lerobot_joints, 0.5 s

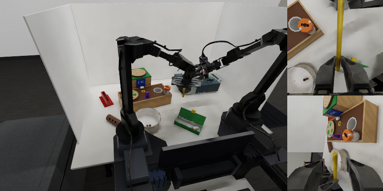R joints -4 -7 47 74 67 -49, 297 -123 247, 18 87 -45, 14 -47 -87, 41. L joints -68 1 27 22 44 -53, 205 -50 204, 37 -21 -90, -48 -88 1, 10. Camera -402 323 664, 79 -17 -59, -21 -98 0
{"right_j1.pos": -4.5, "right_j2.pos": -6.6, "right_j3.pos": 46.5, "right_j4.pos": 73.5, "right_j5.pos": 66.7, "right_j6.pos": -48.9, "right_grip.pos": 59, "left_j1.pos": -68.0, "left_j2.pos": 0.9, "left_j3.pos": 26.9, "left_j4.pos": 22.1, "left_j5.pos": 44.0, "left_j6.pos": -53.4, "left_grip.pos": 15}

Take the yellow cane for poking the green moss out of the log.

{"right_j1.pos": -1.6, "right_j2.pos": -4.7, "right_j3.pos": 47.0, "right_j4.pos": 76.0, "right_j5.pos": 64.4, "right_j6.pos": -50.1, "right_grip.pos": 58, "left_j1.pos": -68.0, "left_j2.pos": 0.9, "left_j3.pos": 26.9, "left_j4.pos": 22.1, "left_j5.pos": 44.0, "left_j6.pos": -53.4, "left_grip.pos": 0}
